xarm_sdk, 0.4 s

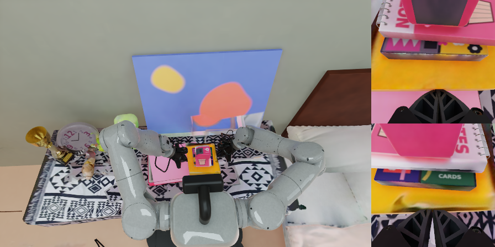R 380 -141 139, -3 53 -85, 100 5 0, 0. L 363 47 134, 3 -52 -85, -100 -6 0, 0. Camera -132 46 1303, 54 0 -84, -4 -100 -2
right.set_servo_cartesian([379.9, -141.0, 139.1, -179.8, -32.1, 93.0])
right.set_gripper_position(0)
left.set_servo_cartesian([362.9, 46.7, 133.6, 180.0, -31.5, -86.3])
left.set_gripper_position(0)

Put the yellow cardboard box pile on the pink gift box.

right.set_servo_cartesian([391.4, -34.8, 141.6, -179.9, -33.1, 97.4])
left.set_servo_cartesian([368.0, 137.7, 138.9, 179.9, -32.7, -82.3])
